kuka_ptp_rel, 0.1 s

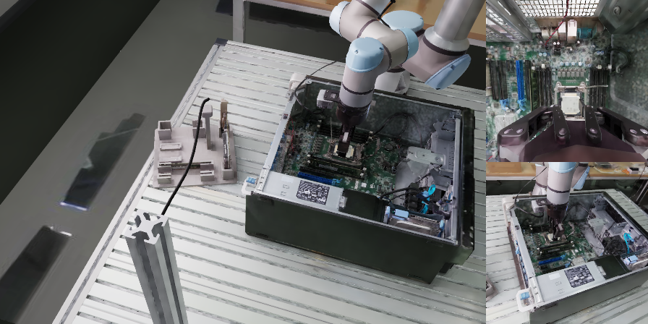R joints 54 -98 145 -138 -89 -125, 333 -70 42, 2 1 -100, -100 0 -2, 40. Camera 1239 -78 998, -62 -19 -76, -30 95 1

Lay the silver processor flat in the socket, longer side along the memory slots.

PTP_REL {A1 -0.13, A2 -0.56, A3 0.12, A4 0.58, A5 -0.16, A6 -0.09}
GRIP(53.8)
